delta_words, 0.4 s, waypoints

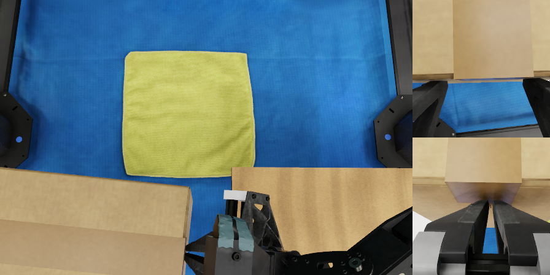R -16 481 -34, -76 64 9, 9 -3 100, 2. L -330 475 -3, 61 79 -6, -10 1 -99, 67. Camera 625, 0 97 23, 100 0 0

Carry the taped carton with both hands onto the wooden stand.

R right 37 up 83 away 8 ccw 1 tipleft 2 close 1 L right 57 up 91 near 15 tipnear 2 ccw 4 tipright 2
